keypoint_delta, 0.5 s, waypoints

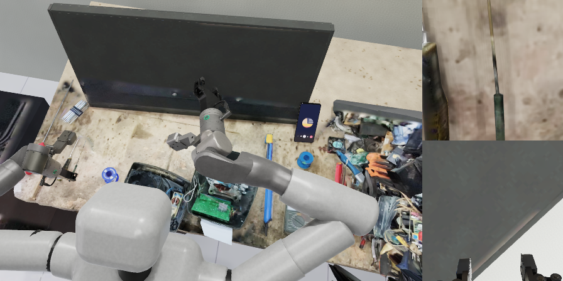R -9 804 604, -5 34 94, -72 -66 20, 39. L -485 1202 508, 6 98 19, 97 -1 -23, 6. Camera 1237, 0 88 48, 100 0 0

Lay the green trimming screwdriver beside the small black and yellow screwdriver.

R500500500504503499497497501 L500522500494501500505501498
